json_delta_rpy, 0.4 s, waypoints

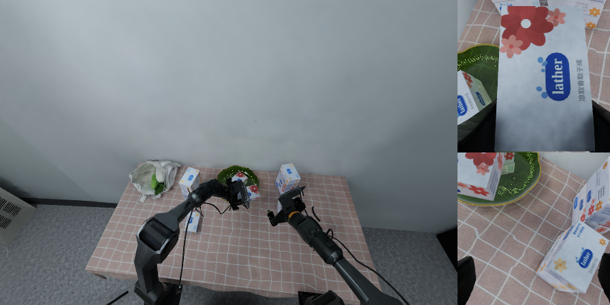R 318 -171 199, 65 17 -74, 45 -87 20, 99. L 386 -5 153, 30 -58 -75, -95 -27 -17, 59. Camera -43 29 962, 65 4 -76, 7 -100 1

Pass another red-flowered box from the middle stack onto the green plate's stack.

{"right": {"position": {"x": 19.8, "y": -48.7, "z": -39.1}, "rotation": {"roll": 5.5, "pitch": 8.7, "yaw": -28.3}, "grip": 1.00}, "left": {"position": {"x": 46.8, "y": 17.5, "z": -21.8}, "rotation": {"roll": 0.6, "pitch": 9.2, "yaw": 27.2}, "grip": 0.19}}
